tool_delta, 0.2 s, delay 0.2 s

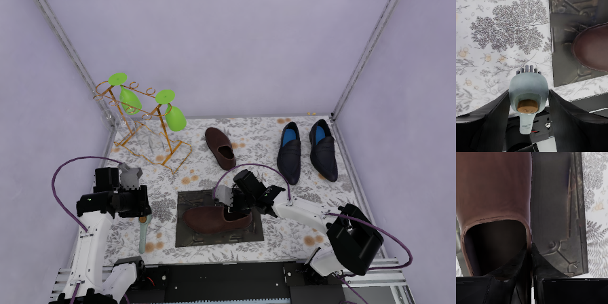R 16 884 353, -61 77 18, 7 -18 98, 3. L -299 817 313, 22 87 43, 97 -21 -6, 43. Camera 973, 0 83 56, 100 0 0

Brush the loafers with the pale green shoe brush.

R483494524503502501497 L500500500500500500457
